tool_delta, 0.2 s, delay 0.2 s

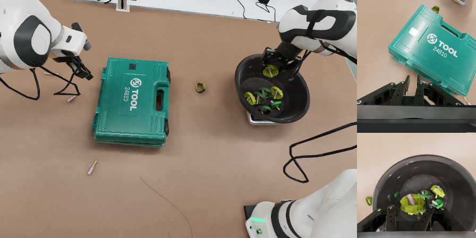R 516 691 585, 1 100 0, 98 -1 -20, 61. L -176 724 490, 45 89 1, 47 -23 -85, 23. Camera 851, 18 89 43, 98 -20 0

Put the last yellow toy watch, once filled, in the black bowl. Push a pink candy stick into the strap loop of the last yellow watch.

R530539569501499497460 L434422487512470535501
